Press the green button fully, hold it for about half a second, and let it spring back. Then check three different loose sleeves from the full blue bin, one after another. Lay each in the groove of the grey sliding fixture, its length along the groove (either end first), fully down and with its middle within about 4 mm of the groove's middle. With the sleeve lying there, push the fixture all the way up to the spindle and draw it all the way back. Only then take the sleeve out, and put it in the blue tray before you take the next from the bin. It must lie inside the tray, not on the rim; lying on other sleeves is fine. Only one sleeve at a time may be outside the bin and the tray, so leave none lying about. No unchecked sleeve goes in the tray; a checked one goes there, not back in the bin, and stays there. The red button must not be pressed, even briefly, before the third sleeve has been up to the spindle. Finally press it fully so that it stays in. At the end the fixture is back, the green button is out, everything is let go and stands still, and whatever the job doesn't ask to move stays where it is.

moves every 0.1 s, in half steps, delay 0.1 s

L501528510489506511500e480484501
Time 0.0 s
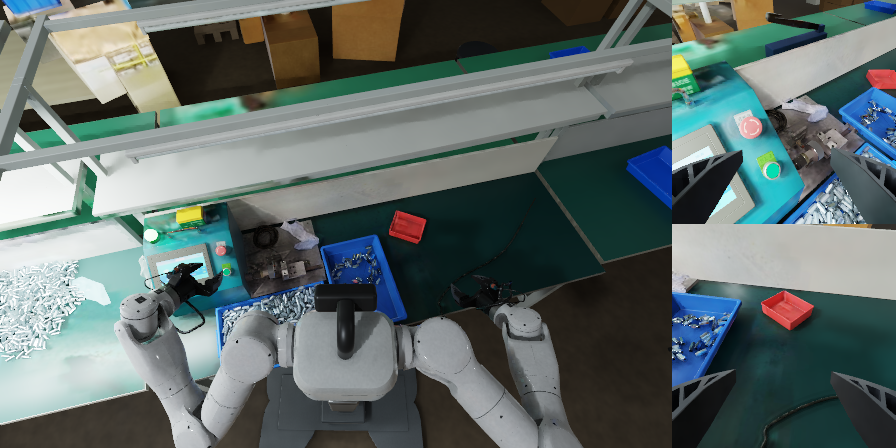C559 R605775358468556576592501538080e604708239 L402743359533558575592498461082e413744253

L507594526466520538500e436446506
L512646527451536559500e405414515
L519628511457536550500e419422519
L514564499479520523500e461460512
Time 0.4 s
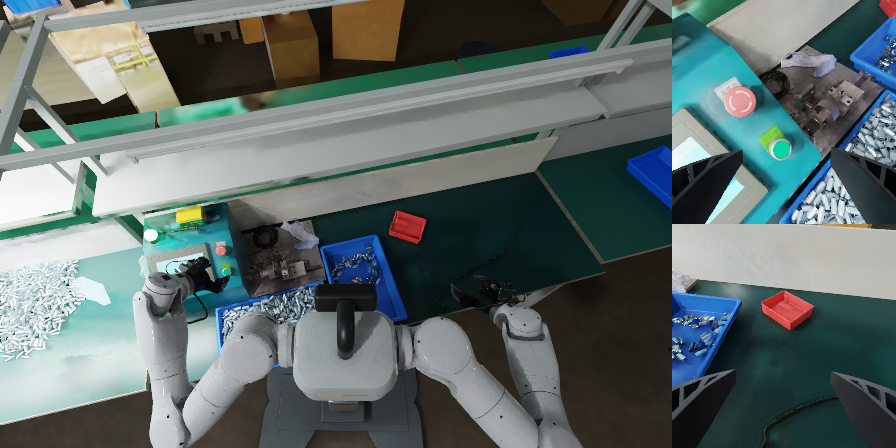C559 R605775358468556576592501538080e604708239 L403765363521583552582514444082e404736254

L506518496494506506500
hold
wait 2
L498508504500500500483
L495514510500500500483
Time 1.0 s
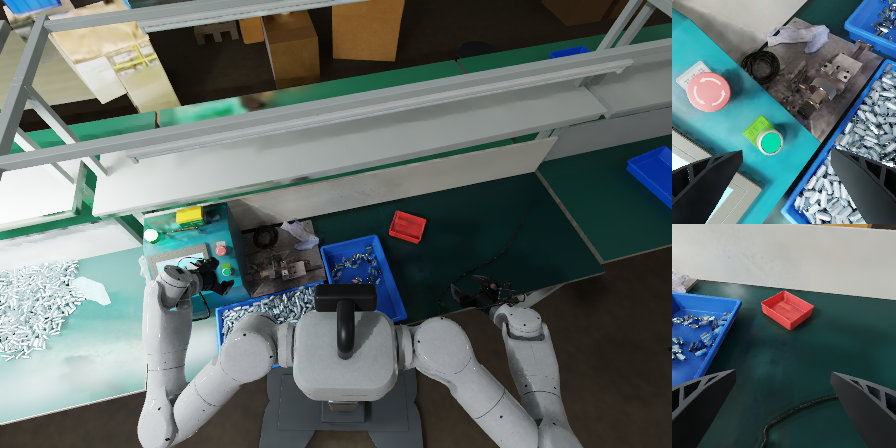C559 R605775358468556576592501538080e604708239 L404767363521585549580514442076e400732256

L495516512500500500471
L497514514500500500480e488486503
L497514512500500500471e488484503
L498518506498502500480
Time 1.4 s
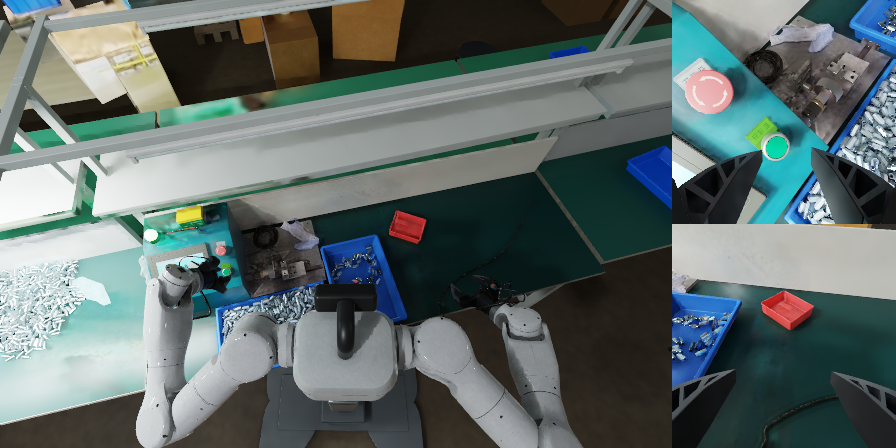C559 R605775358468556576592501538080e604708239 L403770366520585549580515442041e399732257

L498516508500500500470
L497514510500500500480
L497510510500500498477
L497510510500500500486
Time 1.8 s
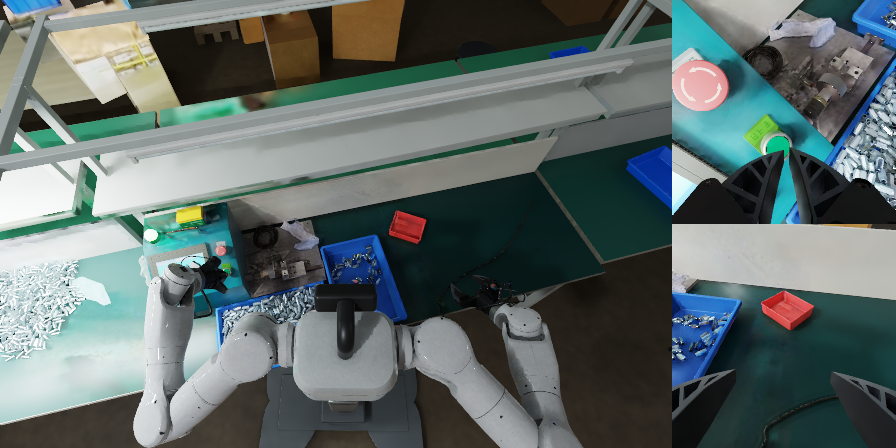C559 R605775358468556576592501538080e604708239 L402773367521585549580514441005e398731258

L497508510
L500506508
L498506508
L498506508
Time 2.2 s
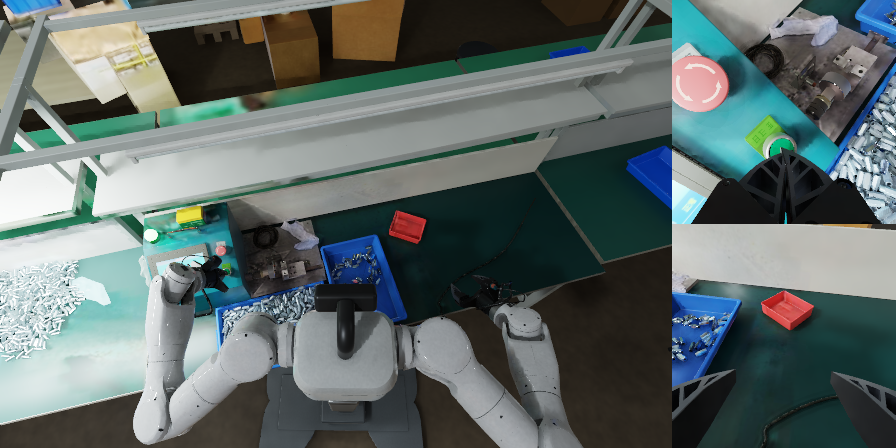C559 R605775358468556576592501538080e604708239 L402775368520585549580514441000e397731259

L498506508
L498506508
L498504506
L498502506
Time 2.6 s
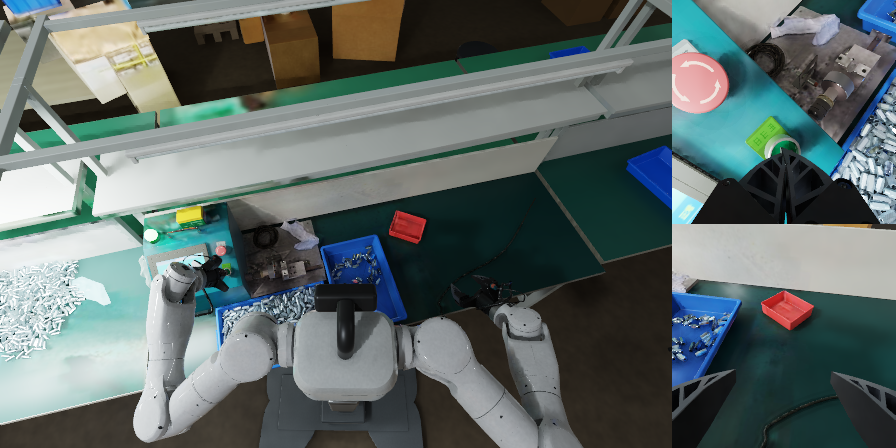C559 R605775358468556576592501538080e604708239 L402776369520585549580514441000e397732259

L498500504
L498502504e494492500
L498502504e496490500
L496504502
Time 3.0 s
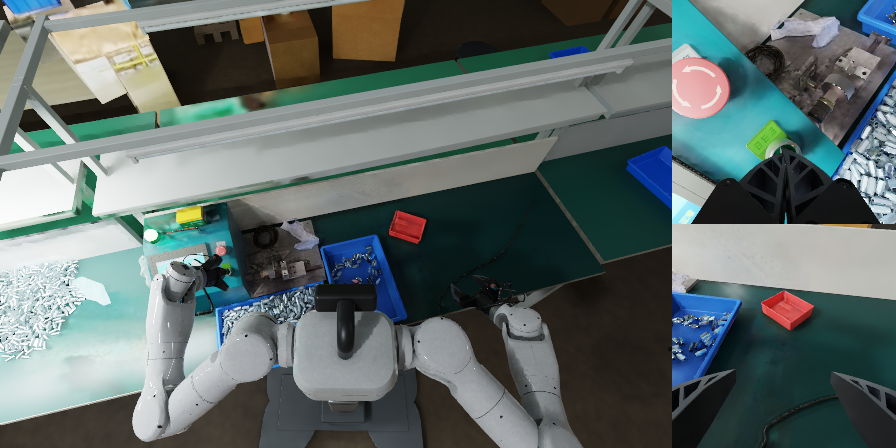C559 R605775358468556576592501538080e604708239 L402776370521585549580514441000e397731260

L494504502
L494504502
L496496494
L499486488
L501482486
